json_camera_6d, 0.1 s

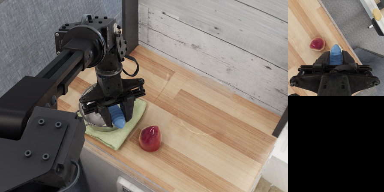R -44 31 615, 8 73 68, -93 31 -22, 22. Camera 612, 0 -57 -82
{"arm": {"position": [-0.044, 0.031, 0.615], "rotation": [0.366, 0.611, -0.702, -0.927, 0.307, -0.217], "gripper": 0.022}}

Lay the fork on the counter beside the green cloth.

{"arm": {"position": [-0.044, 0.027, 0.613], "rotation": [0.368, 0.615, -0.697, -0.927, 0.305, -0.219], "gripper": 0.011}}
